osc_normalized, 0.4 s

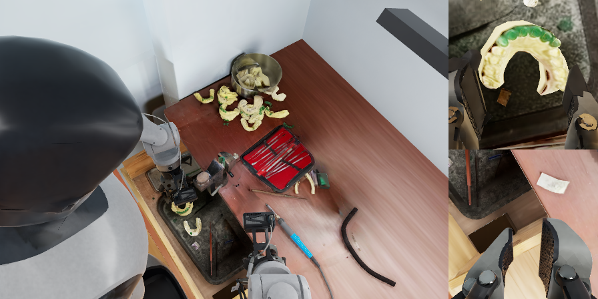R 336 -170 105, 26 46 -85, 87 -50 0, 20. L 260 148 -115, -8 -46 -88, -98 19 -1, 58. Camera 139 -319 994, 27 43 -86, 85 -53 0

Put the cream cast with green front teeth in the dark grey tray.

[0.000, 0.000, 0.000, 0.000, 0.000, 0.000, 0.64, -0.002, -0.003, -0.075, 0.000, 0.000, 0.000, 0.14]
